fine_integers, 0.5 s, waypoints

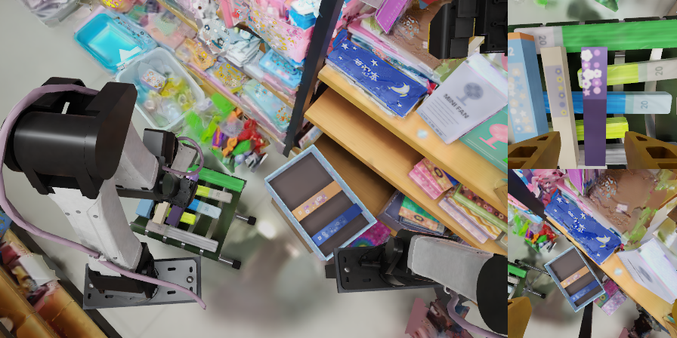R 273 -279 308, 45 -2 -89, -2 -100 1, 94. L 210 193 -125, 20 -7 -98, -41 -91 -2, 43. Camera -2 27 704, 28 -2 -96, -6 -100 0
27287,-27918,30783,30407,-338,7290,9400,20988,19323,-12533,30331,-6513,3210,4255

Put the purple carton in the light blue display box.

27292,-27911,30804,30405,-331,7304,9400,20035,19510,-13342,30223,-6722,3074,4152
